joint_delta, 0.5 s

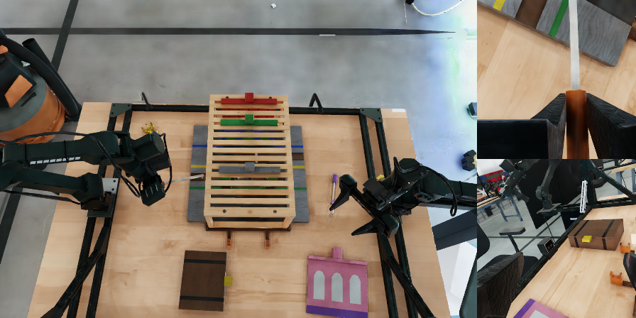R joints -4 3 10 -15 -38 13, -89 -256 217, -54 84 -10, 82 49 -29, 80. L joints 19 59 41 -54 11 -11, 30 253 126, -8 -35 -93, -89 -40 23, 14. Camera -297 12 1047, 41 1 -91, 2 -100 0

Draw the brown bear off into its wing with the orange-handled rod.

L511558496578495560486
